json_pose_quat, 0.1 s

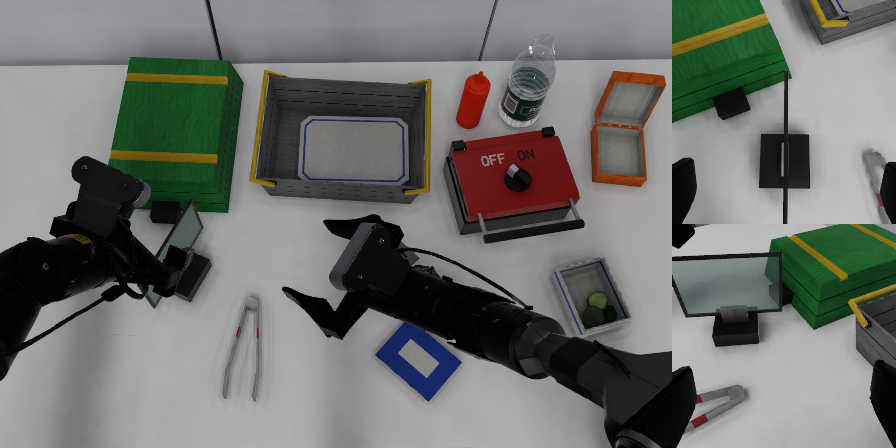R 339 47 137, 47 80 -38, 86 -50 1, 92. L 354 238 167, 54 -25 -80, -43 -90 -1, 95. Camera 17 24 924, 43 0 -90, 0 -100 0
{"right": {"position": [0.339, 0.047, 0.137], "rotation": [0.274, -0.720, -0.416, -0.483], "gripper": 0.092}, "left": {"position": [0.354, 0.238, 0.167], "rotation": [0.065, 0.925, -0.213, 0.306], "gripper": 0.095}}

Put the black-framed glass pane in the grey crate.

{"right": {"rotation": [0.274, -0.720, -0.415, -0.483]}, "left": {"position": [0.350, 0.240, 0.160], "rotation": [0.065, 0.928, -0.212, 0.299], "gripper": 0.096}}
